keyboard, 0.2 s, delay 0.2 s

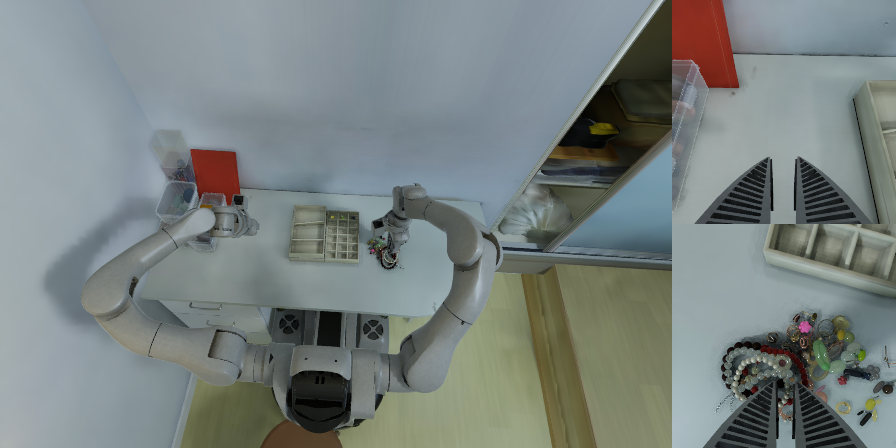R 230 1187 660, 0 100 0, -20 0 98, 15. L -300 1101 702, 1 87 50, 100 1 -3, 23. Camera 1220, 1 84 55, 100 -1 0

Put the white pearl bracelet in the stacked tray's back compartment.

R> w1 x15
